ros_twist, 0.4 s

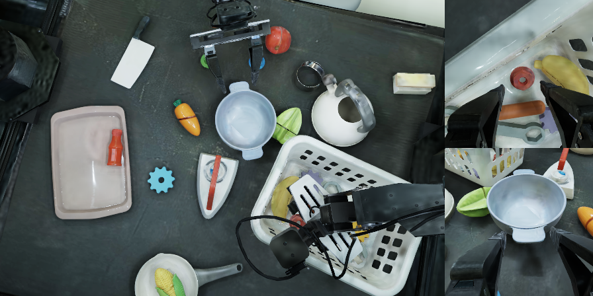R -73 -3 53, 84 40 -36, 43 -90 0, 52. L 160 177 39, 18 -17 -97, -67 -74 0, 42. Camera 171 14 753, -16 -3 -99, -23 97 1

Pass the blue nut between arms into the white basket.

right_twist: {linear: {x: -0.050, y: -0.025, z: 0.055}, angular: {x: -0.01, y: 0.01, z: -0.02}}
right_gripper: {position: 0.052}
left_twist: {linear: {x: -0.001, y: 0.004, z: 0.128}, angular: {x: 0.00, y: 0.00, z: 0.00}}
left_gripper: {position: 0.043}
